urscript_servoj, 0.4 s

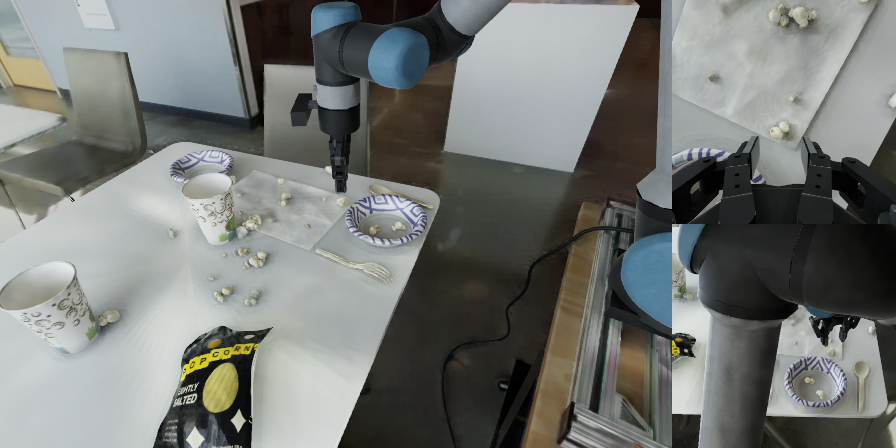R joints -194 -69 115 -137 -90 -44, 542 4 67, 0 0 -100, 50 -87 1, 38. Camera 173 535 457, 47 -64 -62, -83 -56 -4
servoj([-3.3841, -1.1973, 2.0133, -2.3897, -1.5706, -0.7637])
rq_move(140)

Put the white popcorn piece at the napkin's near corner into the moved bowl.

servoj([-3.3815, -1.1513, 2.0217, -2.4423, -1.5706, -0.7593])
